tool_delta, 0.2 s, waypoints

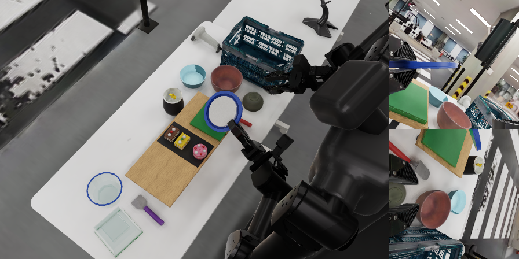R 282 1144 883, -76 56 33, 30 -16 94, 31. L 137 1139 694, -51 1 86, 51 81 30, 11. Camera 1332, 0 86 51, 100 0 0

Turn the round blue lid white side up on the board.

R435414542479520522501 L489492497502498573489
